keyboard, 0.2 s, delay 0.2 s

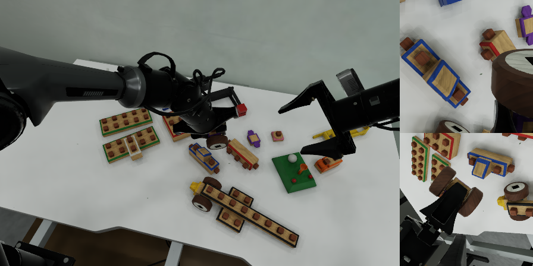R 194 400 289, -67 72 17, 52 62 -59, 91. L 37 484 344, 38 89 25, 92 -40 3, 31. Camera 643, 0 82 57, 100 0 0

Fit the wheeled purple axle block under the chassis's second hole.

R> a12 f3 w11 k6 e6 j3 L> d2 w1 e1 x31
